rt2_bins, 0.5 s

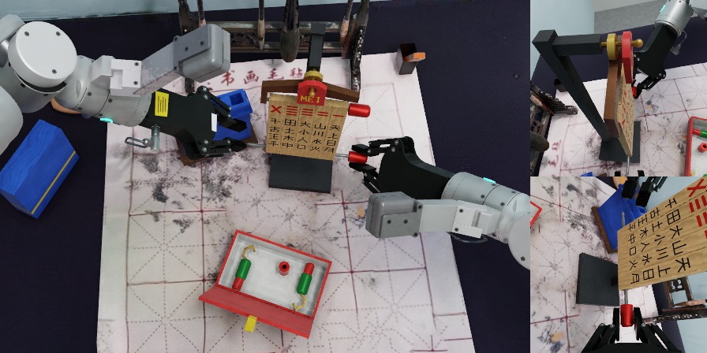R 505 -95 99, 62 62 -48, 69 -15 71, 15. L 527 65 138, 2 -75 -66, -100 4 -7, 20. Camera 164 52 808, 41 -3 -91, -6 -100 0

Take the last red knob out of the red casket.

0 128 128 128 128 128 128 255 109 124 118 155 89 73 174
